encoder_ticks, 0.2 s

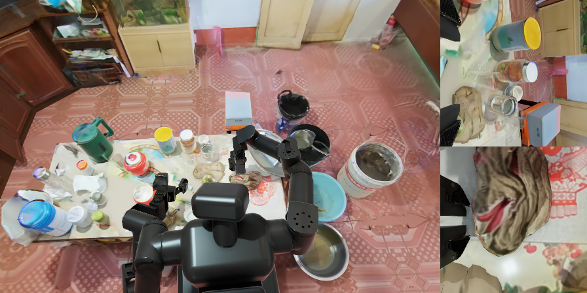R joints -77 -21 102 -55 27 -46 56, 468 -115 25, -6 0 -100, 3 100 0, 13. L joints 22 17 18 -162 47 79 17, 368 211 223, 80 -16 -58, -19 -98 1, 82. Camera -123 16 1335, 50 -3 -87, -10 -100 -2
1173,1815,3212,1423,2361,1521,2682,13,2293,2239,2248,207,2585,2947,2242,82

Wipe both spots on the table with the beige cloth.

1165,1806,3221,1353,2400,1500,2670,12,2293,2239,2248,207,2585,2947,2242,82
